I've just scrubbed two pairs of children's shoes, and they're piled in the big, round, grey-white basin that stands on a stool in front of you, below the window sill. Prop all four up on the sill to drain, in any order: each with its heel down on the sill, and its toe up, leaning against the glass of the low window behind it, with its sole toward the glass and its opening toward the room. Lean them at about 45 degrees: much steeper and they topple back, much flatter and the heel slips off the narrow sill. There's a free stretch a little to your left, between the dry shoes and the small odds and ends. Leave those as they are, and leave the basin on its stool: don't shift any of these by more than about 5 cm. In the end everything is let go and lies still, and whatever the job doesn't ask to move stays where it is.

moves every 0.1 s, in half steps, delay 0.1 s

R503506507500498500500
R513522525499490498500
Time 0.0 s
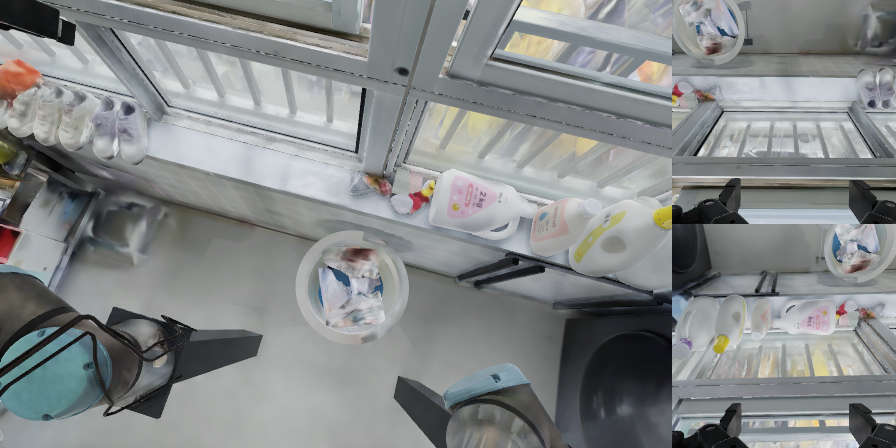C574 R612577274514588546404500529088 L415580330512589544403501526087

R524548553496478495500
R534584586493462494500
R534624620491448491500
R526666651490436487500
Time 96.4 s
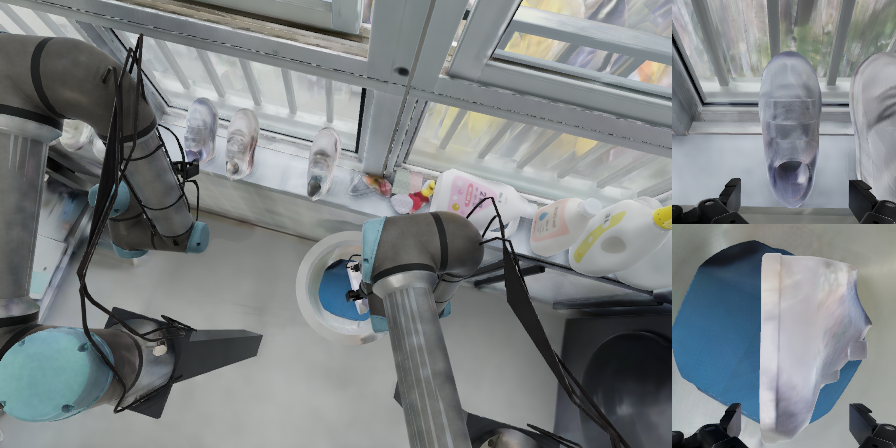C574 R524831277496599487597507522088 L388739368516573566597502475087

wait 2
R501512502
R500524500
R500534500502500499500
R499534498
R499538498
R498542496
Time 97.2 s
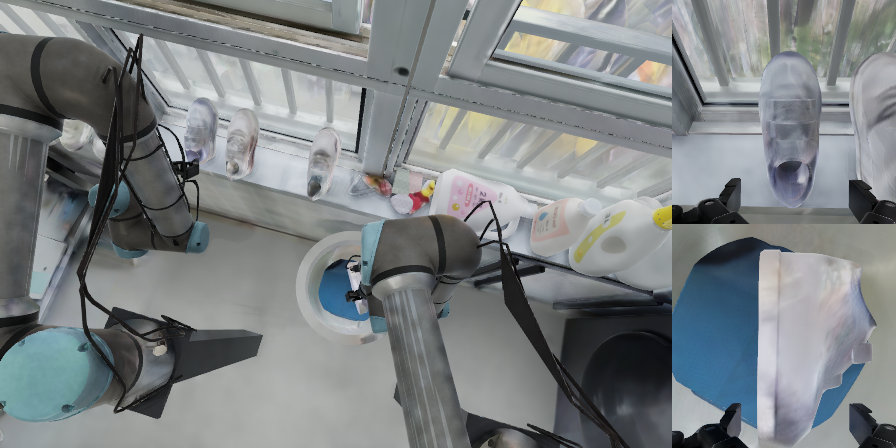C574 R524835277496599488597507522088 L388739368516573566597502475087

R498544496
R498544495
R499542494
R499540494
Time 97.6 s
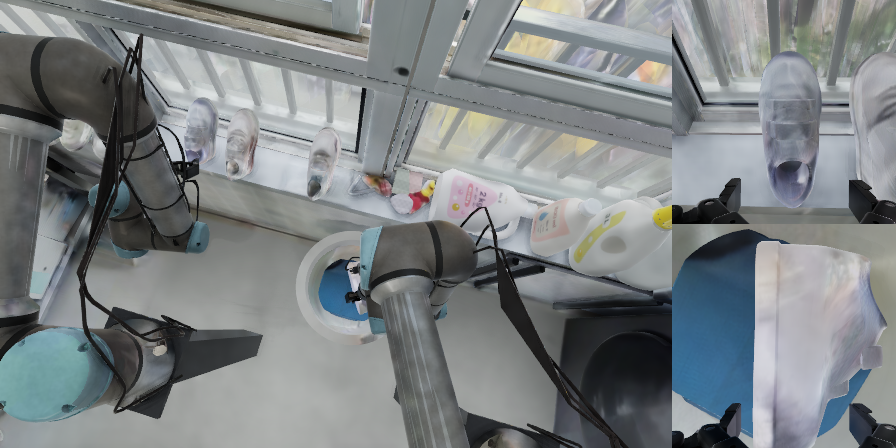C574 R523840277496599488597506522088 L388739368516573566597502475087

R499536494
R500530496
R498520496
R499512498
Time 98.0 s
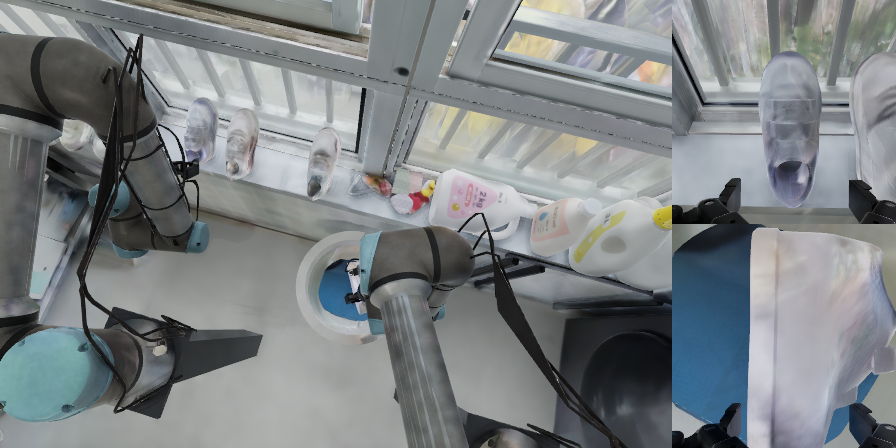C574 R523844276496599488597506522088 L388739368516573566597502475087

R499508498500500500460
R499504498500500500460
R500504500500500500460
R500502500
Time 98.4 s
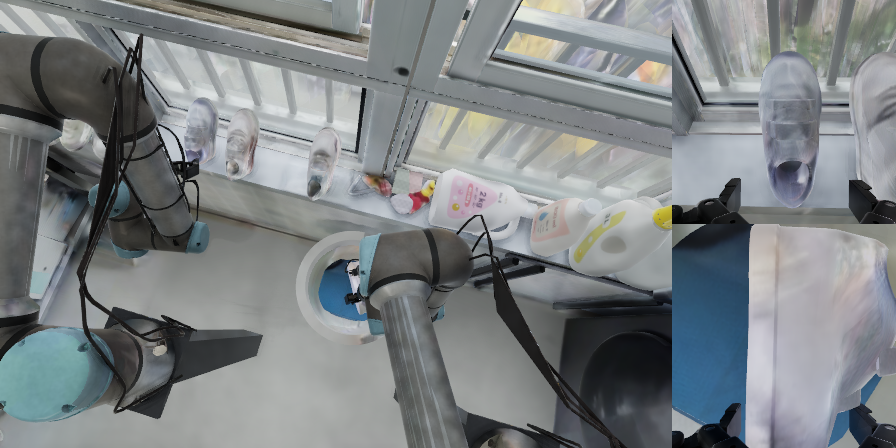C574 R523845276496599488597506522084 L388739368516573566597502475087

R500500500500500500460
R500500500500500500460
R500500500500500500460
R500500500500500500460
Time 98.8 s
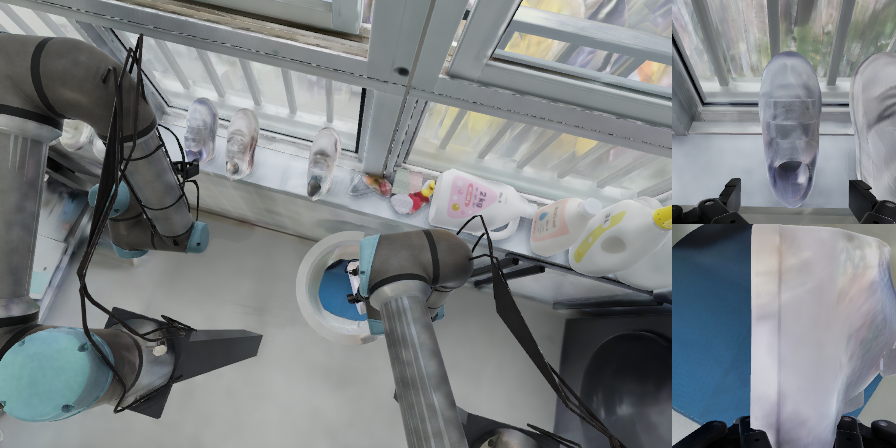C574 R523845276496599488597506522047 L388739368516573566597502475087

R500488500500500500460
R500472500500500500460
R500460500500500500460
R500450504500500500460
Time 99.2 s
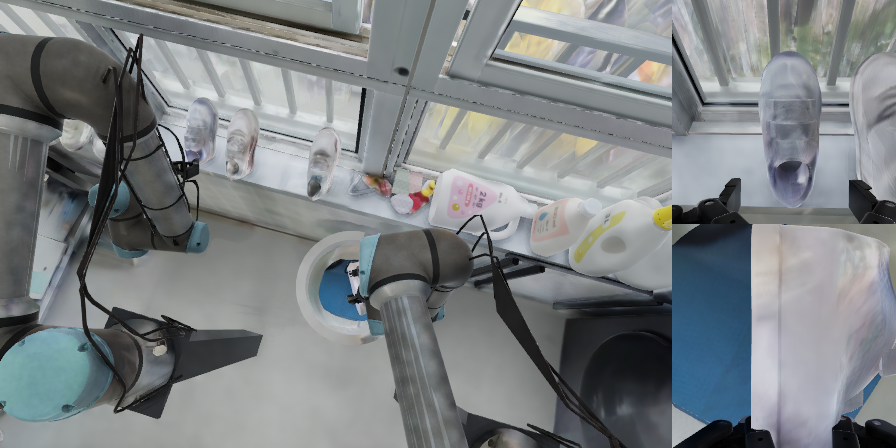C574 R523845275496599488597506522042 L388739368516573566597502475087

R500448504
R500458504
R500470504
R500480504
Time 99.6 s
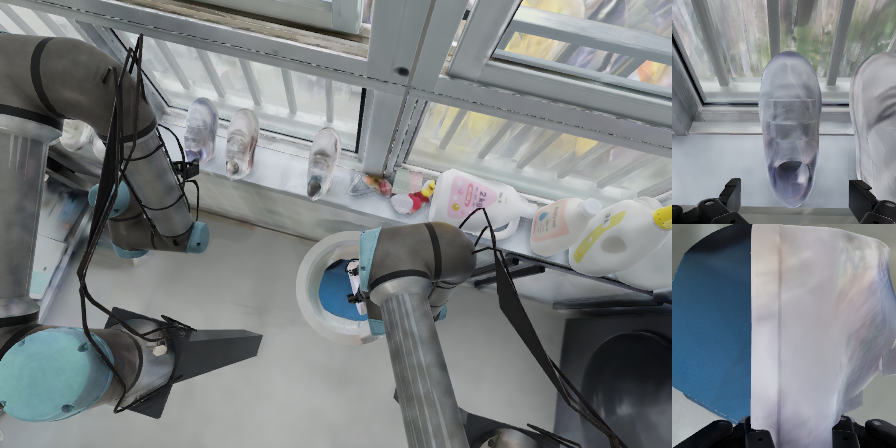C574 R523839275496599488597506522042 L388739368516573566597502475087

R500488504
R500492504
R500494504
R500498504
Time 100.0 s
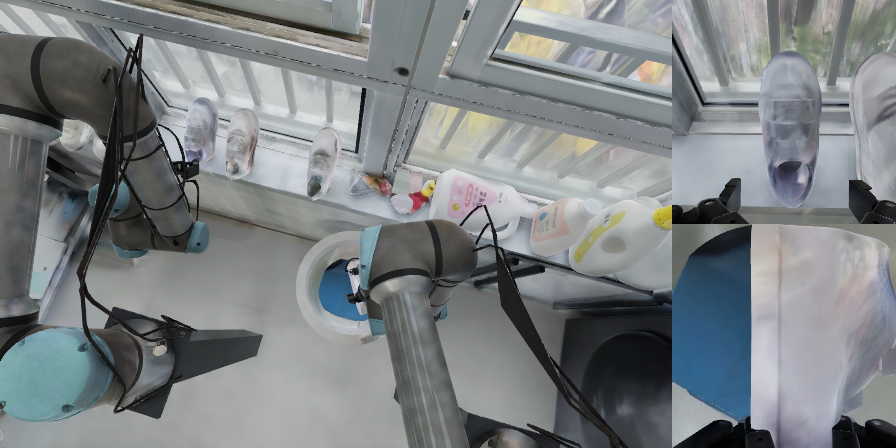C574 R523838275496599488597506522042 L388739368516573566597502475087

hold
hold
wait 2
R500500500
R496498502502496504490
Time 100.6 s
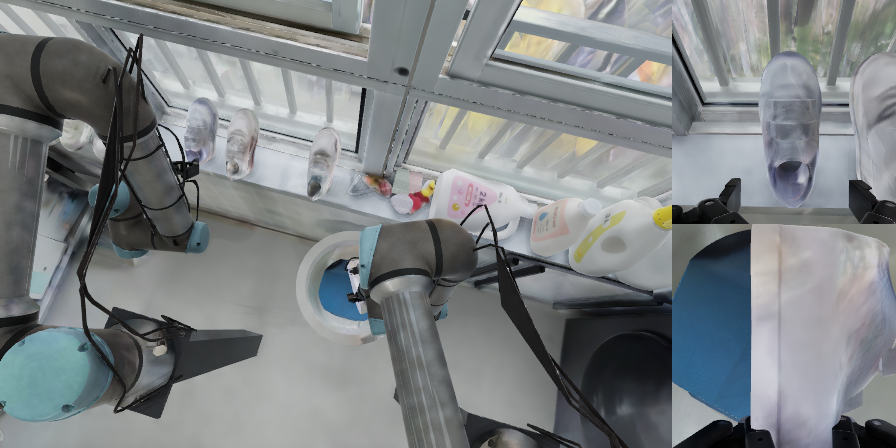C574 R523837276496599488597506522042 L388739368516573566597502475087

R493492503502490505490
R488486508506484508490
R483478510508476512490
R477468517510468513490
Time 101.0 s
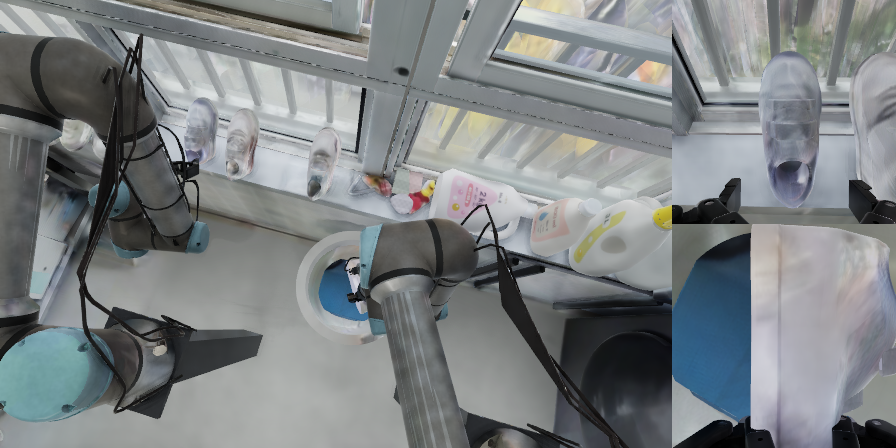C574 R522837277495599489596508526042 L388739368516573566597502475087

R472460521514460516490
R468452526516454517490
R463446530520446520490
R459438531524442520490
